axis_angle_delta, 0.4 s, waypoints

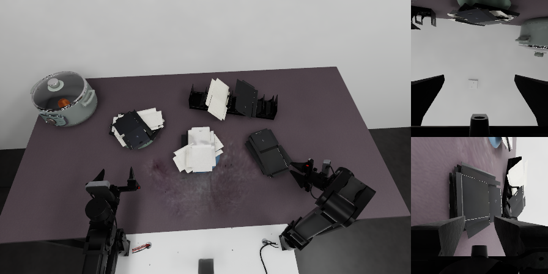R 279 -384 69, 68 59 -43, 44 14 89, 44. L 243 319 183, 99 0 -14, -1 100 -9, 106. Camera -97 -3 986, 51 -1 -86, -3 -100 -1

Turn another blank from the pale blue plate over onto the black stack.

right position: -1.2 -0.4 2.7; rotation: -0.78 0.22 0.59 0.9; gripper: 4.4
left position: 0.0 0.0 0.0
